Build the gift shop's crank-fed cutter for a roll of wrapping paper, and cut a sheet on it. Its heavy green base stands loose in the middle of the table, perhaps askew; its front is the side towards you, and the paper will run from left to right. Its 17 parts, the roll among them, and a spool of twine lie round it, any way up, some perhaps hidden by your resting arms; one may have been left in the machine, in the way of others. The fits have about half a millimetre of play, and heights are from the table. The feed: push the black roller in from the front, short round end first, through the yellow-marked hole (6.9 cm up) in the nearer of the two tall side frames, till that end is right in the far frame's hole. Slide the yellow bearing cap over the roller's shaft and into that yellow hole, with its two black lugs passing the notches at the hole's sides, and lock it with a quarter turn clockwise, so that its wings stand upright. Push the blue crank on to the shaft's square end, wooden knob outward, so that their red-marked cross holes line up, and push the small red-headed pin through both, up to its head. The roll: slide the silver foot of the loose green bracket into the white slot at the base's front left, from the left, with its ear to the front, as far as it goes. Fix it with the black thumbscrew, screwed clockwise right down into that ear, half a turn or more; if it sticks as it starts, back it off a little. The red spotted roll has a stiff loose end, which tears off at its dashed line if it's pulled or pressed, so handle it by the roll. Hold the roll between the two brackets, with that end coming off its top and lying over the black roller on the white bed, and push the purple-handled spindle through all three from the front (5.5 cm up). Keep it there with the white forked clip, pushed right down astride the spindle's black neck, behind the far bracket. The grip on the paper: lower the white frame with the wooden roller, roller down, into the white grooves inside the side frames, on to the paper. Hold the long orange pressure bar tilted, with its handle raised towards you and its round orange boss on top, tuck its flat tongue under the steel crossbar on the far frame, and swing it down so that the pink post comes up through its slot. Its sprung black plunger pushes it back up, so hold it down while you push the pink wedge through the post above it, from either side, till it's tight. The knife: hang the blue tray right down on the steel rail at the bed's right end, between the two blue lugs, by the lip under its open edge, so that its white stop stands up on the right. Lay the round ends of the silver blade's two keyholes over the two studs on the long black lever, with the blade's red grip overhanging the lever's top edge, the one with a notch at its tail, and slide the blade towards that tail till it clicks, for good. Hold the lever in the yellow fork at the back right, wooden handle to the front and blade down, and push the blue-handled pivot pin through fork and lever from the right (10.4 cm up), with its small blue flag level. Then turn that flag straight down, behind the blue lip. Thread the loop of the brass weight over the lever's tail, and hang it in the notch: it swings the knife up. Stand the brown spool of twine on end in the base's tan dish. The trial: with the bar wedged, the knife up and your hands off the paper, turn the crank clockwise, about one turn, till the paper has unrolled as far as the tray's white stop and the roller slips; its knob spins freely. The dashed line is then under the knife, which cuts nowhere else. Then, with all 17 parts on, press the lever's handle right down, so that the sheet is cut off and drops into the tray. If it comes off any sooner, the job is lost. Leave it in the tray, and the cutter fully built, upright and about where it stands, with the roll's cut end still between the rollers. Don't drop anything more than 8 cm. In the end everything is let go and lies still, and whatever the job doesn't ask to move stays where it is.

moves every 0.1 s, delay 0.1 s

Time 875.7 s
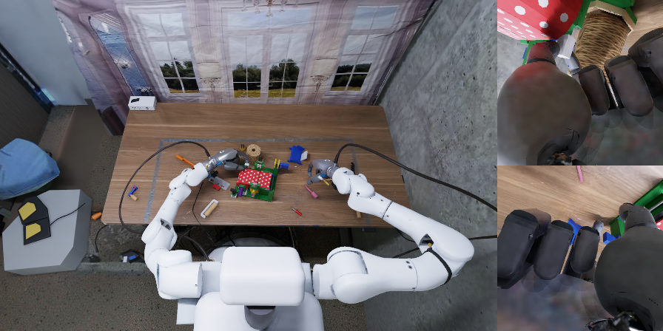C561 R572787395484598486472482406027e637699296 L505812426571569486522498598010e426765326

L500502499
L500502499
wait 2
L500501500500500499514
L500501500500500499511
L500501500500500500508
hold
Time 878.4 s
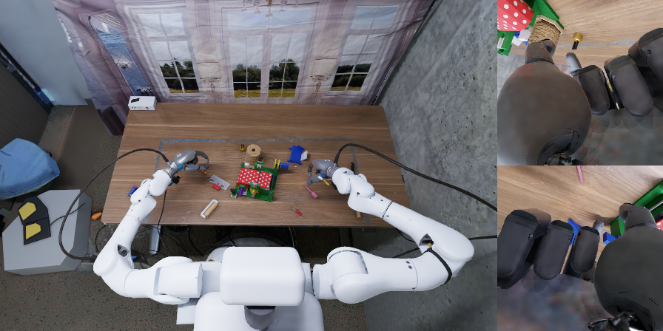C561 R572787395484598486472482406027e637699296 L455800419563578503488506599019e395750296

L432498481498484507500e480459467
L433500481498485507500
L433502481498484507500
L430502482498484507500
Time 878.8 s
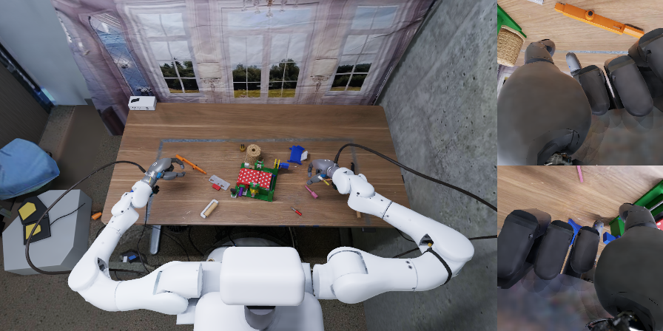C561 R572787395484598486472482406027e637699296 L428801411553584513466507594019e388737282

L431502482498484507505e503505464
L430503483498483507505e506511466
L431504484498482506500
L432504485499483506500
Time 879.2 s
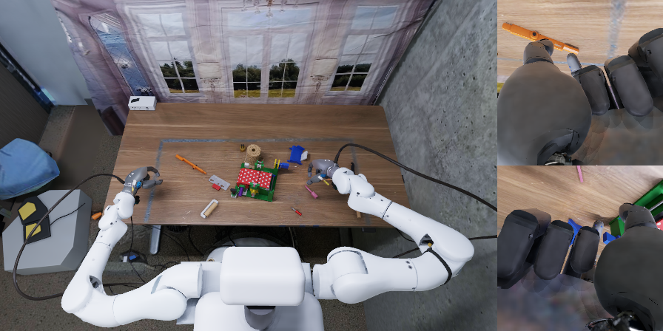C561 R572787395484598486472482406027e637699296 L401805404540589519445507583023e388736270

L432510484498482507500
L430515483498481507500
L438521487498482507500
L445527489498483507500
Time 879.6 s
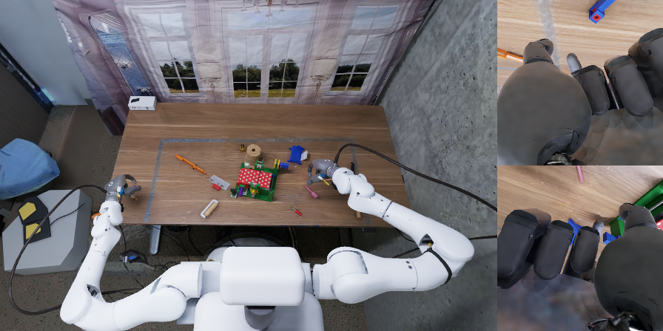C561 R572787395484598486472482406027e637699296 L375811397526593524426503567023e389737265

L466527496498489504500
L482525502499494502500
L493513505
L496503503
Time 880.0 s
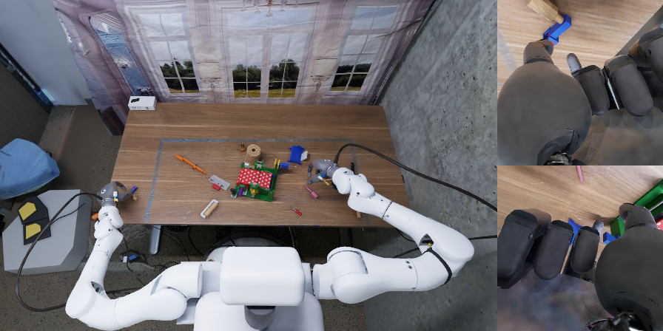C561 R572787395484598486472482406027e637699296 L363821395518595524418501557023e390740268

L497496503
L497495503
L497495503
L497495503
L497495503
L497495503
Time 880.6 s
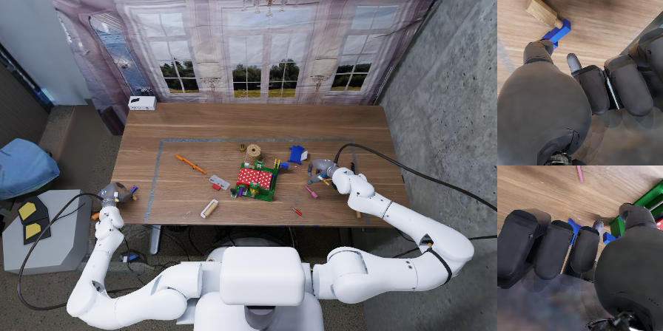C561 R572787395484598486472482406027e637699296 L363822395518595524418501557023e390741268

L498497502
L499498502
hold
hold
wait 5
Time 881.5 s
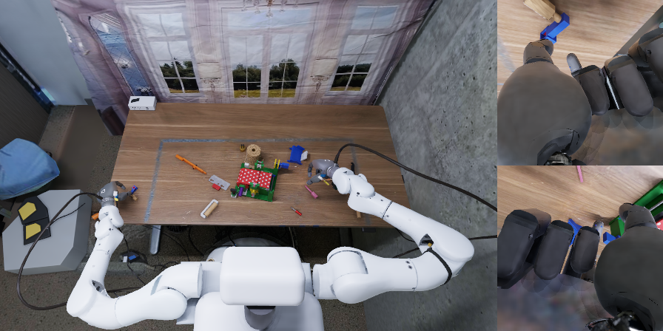C561 R572787395484598486472482406027e637699296 L363821396517595525417500556023e390741269

L501507502
L502514504
L504518504
L504517504
L504514503
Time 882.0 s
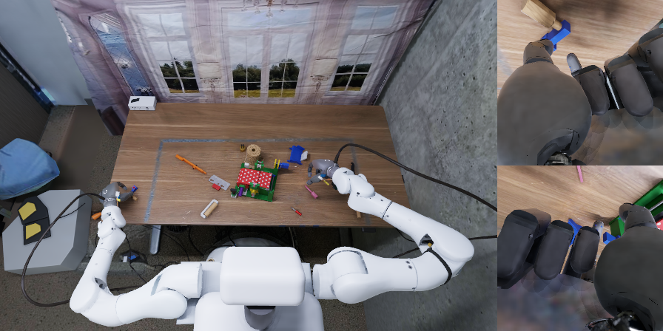C561 R572787395484598486472482406027e637699296 L363826398517595525417500556023e391743271

L504512502
L503510502
L503508502
L503508502
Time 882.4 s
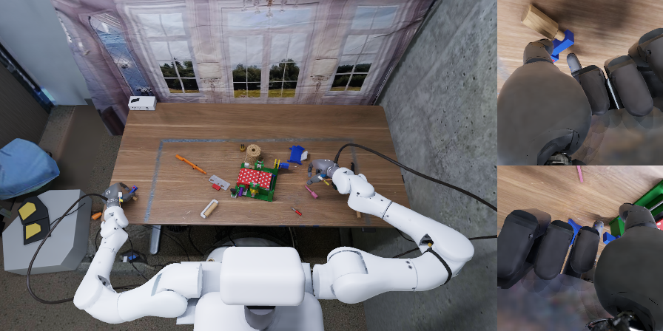C561 R572787395484598486472482406027e637699296 L364830399517595525417500556023e392746273

L503508502
L502508501
L502506500500501500476
L502504499500501500476
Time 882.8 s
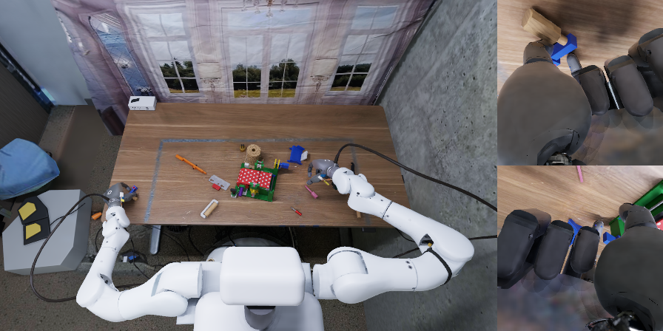C561 R572787395484598486472482406027e637699296 L364832400517595525417500557007e392747275

L501503499500500500495
L501502499
L502502498
L502502498
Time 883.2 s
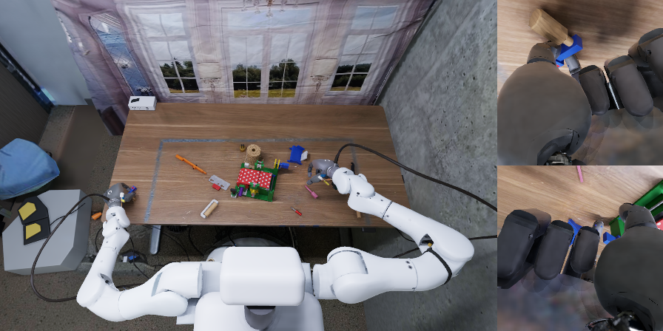C561 R572787395484598486472482406027e637699296 L364832400517595526418499557007e392747275

L502502498
L502502499
L502502499
L501502499
L501502499
L502502499
L502502499
L501502499
L501502499
L502502499
L502502499
L501502499
L501502499
L502502499
L502502499
L501502499
L501502499
L502502499
L502502499
L501502499
L501502499
L502502499
L502502499
L501502499
R500499501e500500500 L501502499
R499498502501499500500e500500500 L502502499
R498497504502498500500e500500501 L502502499
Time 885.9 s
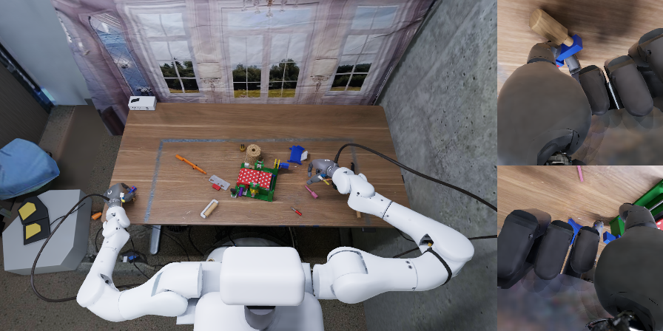C561 R572787395484598487472482406027e637699296 L364832400517595526417499556007e392747275

R496495506503497499500e500499503 L502502499
R496493509504497499500e500499504 L501502499
R493492510504495499500e500499505 L501502499
R490491511505494499500e500500506 L502502499
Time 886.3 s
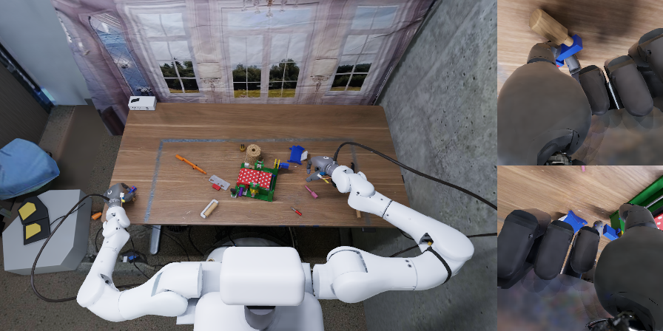C561 R570784398485598490476487404027e637699297 L364832400516595526417499556007e392747275

R489490512506493499500e500499507 L502502499
R486489512506492499500e499500508 L501502499
R485487513507492498500e499500509 L501502499
R483487513507491498500e499501510 L501502499
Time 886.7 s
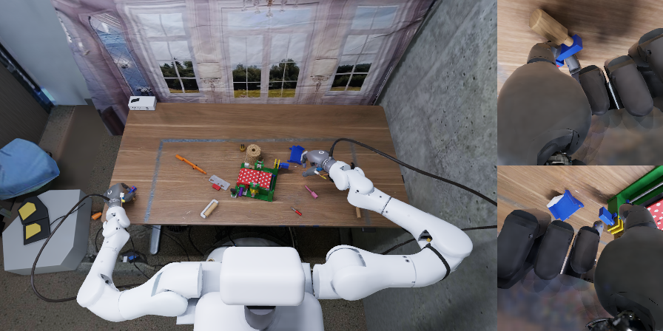C561 R566779403487599498485496401027e637699299 L364832400516595526417499556007e392748275

R478487511507489498500e499502510 L501502499
R476487510508489498500e499503511 L501502499
R474488509508488499500e499504511 L501502499
R472487507508487499500e498505511 L501502499
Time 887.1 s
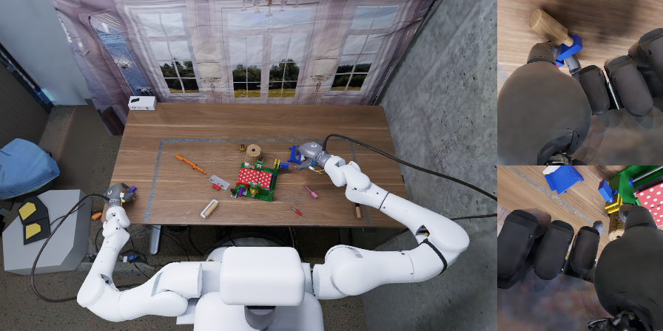C561 R558773408490599507500507400027e636700303 L364832400517595526417499556007e392748275

R471487506509487499500e498506511 L501502499
R470487505510487499500e498507511 L501501499
R467488501509486499500e498509511 L501501499
R466488498509486499500e498511511 L501501498
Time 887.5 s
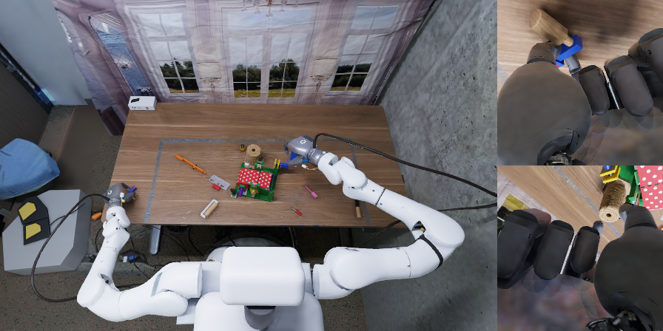C561 R546767411489598519518520404027e636702307 L364832400517595526417499556007e393748275

R466488496509486499500e498512510 L501501499
R466489493509486499500e498514509 L501501499
R466489491510486500500e498515508 L501501499
R467489489510486500500e498516506 L501501499
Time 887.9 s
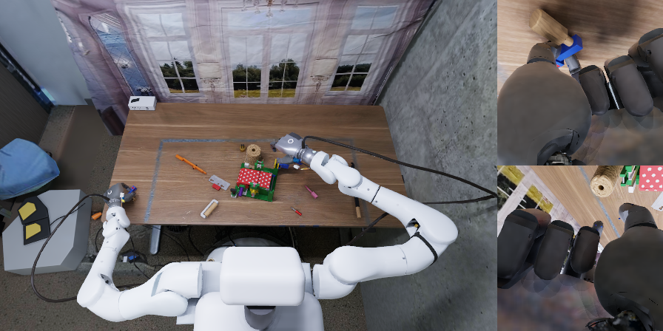C561 R534761410487594530536533413027e635706311 L364832400517595526417499556007e392748275

R469490487509486500500e498517505 L501501499
R472490485509487500500e498518503 L501501499
R475491485510488500500e498519501 L501501499
R478492484510488500500e498519499
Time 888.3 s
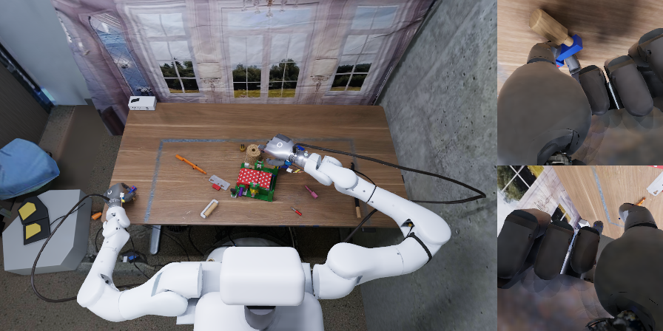C561 R522756406481590540552544427027e634713312 L364832400517595526417499556007e393748275

R480493482509489500500e499519497
R485493483509490499500e499519495
R488493484509491499500e499519493
R491494485508492499500e499518491
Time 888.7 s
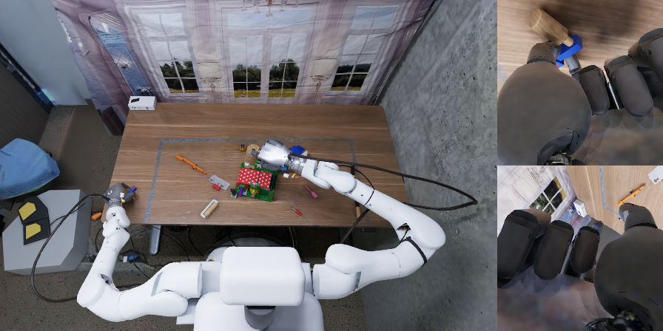C561 R516752400476584550563552442027e634719311 L364832400517595526417499556007e393748275

R495496485508493499500e500517489
R498497486508494499500e500516487
R501498487508495498500e501515486
R504499488507496497500e501514485
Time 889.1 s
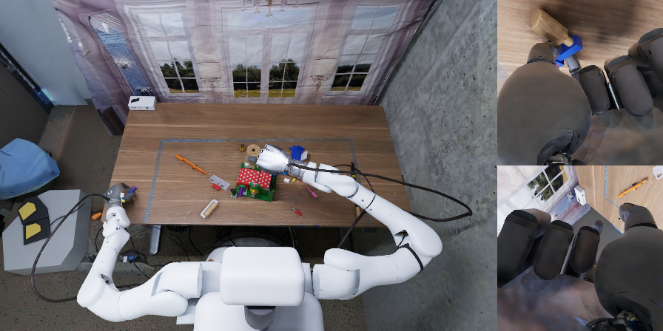C561 R514750394474577558570557456027e634726306 L364832400517595526417499557007e392748275

R506500489507497497500e501513484
R508501491506498497500e501511484
R510503491506498497500e501510483
R511503492506498497500e501508483
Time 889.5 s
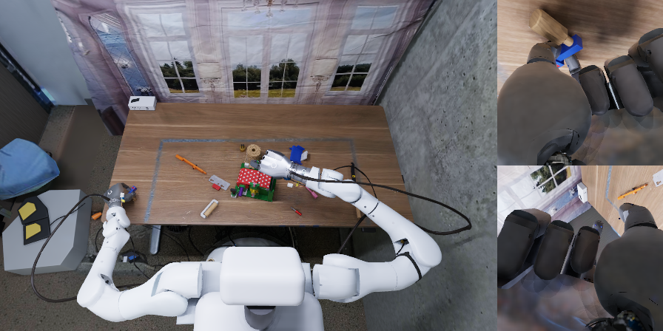C561 R517750391475573564574557463027e634730301 L364832400517595526417499557007e392748275

R512504493504499496500e501507484
R512504494504500496500e501506486
R513504495504500496500e501505486
R512505495503500496500e501504486
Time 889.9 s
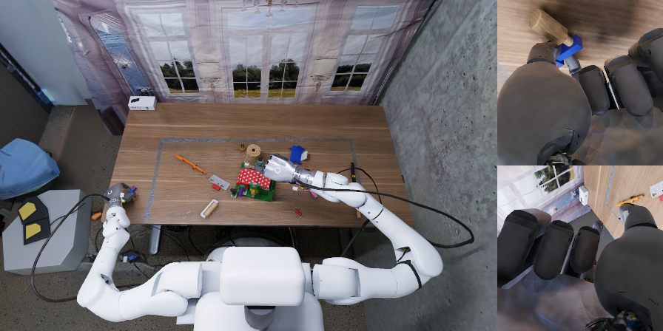C561 R522751389479569569577555468027e634732296 L364832400517595526418499557007e392748275

R512504496502500497500e501503488
R511503497502500497500e501502489
R509503497502500497500e501501491
R508503499e501501492
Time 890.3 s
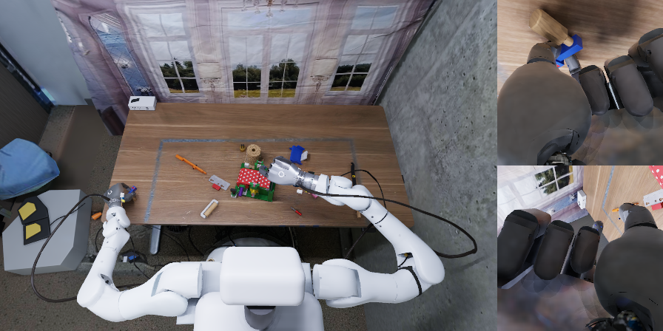C561 R526752387482568571580552471027e635733291 L364832400517595526418499557007e392748275

R506503498501501499500e500501494
R504502499e500501496
Re500501499
hold
